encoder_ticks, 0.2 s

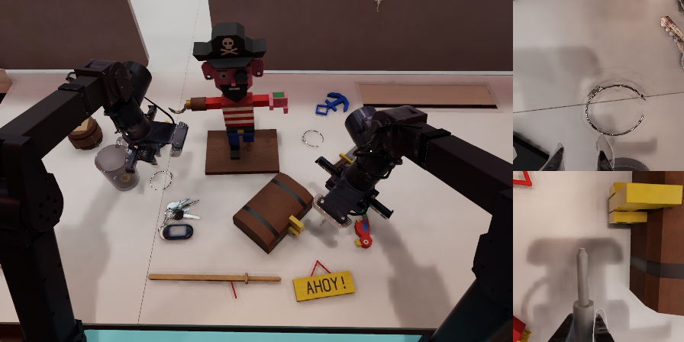R joints 15 102 76 -64 -17 -124, 297 -168 61, -12 29 -95, 65 74 14, 12. L joints -8 120 103 -68 5 90, 418 232 64, 2 -10 -99, -99 13 -3, 21. Camera -21 -14 690, 54 2 -84, 2 -100 -1
2223,3204,2911,1322,1850,635,12,1962,3413,3223,1271,2104,3069,21

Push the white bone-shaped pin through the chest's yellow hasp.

2223,3204,2873,1414,1827,640,9,1962,3413,3223,1271,2104,3069,20
